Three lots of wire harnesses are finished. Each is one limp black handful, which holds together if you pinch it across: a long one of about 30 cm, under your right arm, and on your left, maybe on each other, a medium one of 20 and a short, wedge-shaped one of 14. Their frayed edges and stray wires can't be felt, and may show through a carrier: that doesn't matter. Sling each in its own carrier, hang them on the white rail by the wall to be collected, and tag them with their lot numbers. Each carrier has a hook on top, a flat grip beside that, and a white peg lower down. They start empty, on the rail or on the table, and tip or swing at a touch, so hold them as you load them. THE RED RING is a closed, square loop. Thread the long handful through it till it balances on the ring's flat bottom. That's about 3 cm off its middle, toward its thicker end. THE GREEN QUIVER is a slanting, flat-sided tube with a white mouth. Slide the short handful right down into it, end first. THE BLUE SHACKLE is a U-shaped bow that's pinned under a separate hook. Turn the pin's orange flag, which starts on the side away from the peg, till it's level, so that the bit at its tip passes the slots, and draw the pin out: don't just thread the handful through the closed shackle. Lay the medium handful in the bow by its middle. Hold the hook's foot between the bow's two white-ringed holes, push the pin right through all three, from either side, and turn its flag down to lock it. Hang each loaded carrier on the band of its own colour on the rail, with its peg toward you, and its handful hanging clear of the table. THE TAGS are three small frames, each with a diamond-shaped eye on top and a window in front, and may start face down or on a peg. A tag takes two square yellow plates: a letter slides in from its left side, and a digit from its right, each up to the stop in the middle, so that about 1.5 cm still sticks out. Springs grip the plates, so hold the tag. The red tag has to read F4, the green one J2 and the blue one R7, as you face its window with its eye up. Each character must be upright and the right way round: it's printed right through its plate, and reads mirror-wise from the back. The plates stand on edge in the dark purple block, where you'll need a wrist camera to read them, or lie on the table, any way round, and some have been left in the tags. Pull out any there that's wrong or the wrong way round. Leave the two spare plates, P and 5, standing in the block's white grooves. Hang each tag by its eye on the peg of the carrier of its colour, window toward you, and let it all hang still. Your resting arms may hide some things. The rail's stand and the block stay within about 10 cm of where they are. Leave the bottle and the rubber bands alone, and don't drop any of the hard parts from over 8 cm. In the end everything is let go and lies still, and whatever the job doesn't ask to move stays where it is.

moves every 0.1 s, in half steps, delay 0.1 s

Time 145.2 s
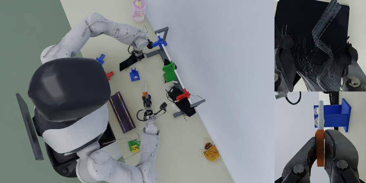C575 R517817328494510599502599490008e506755211 L500831403494600496548499412047e440719400

L507446503518502468500
L510444498516502466500
L507444494516502466500
L500446494516500466500
L499448491516500466500
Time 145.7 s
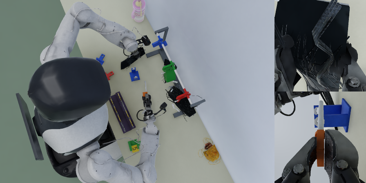C575 R517817328494510599502599490008e506755211 L501819404523597512548500412047e423712408

L493450491516502468500
L486454488516502468500
L481456488518500466500e429506503
L475460483518500468500
L470464479515500469500
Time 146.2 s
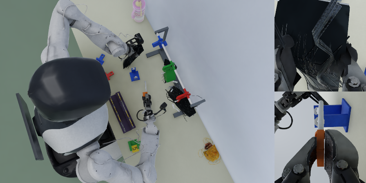C575 R517817328494510599502599490008e506755211 L499807403551582527547500412046e406711410

L468464478516502468500
L467464480516502468500
L463468480517500470500
L463468480518500468500
L466470473514502471500
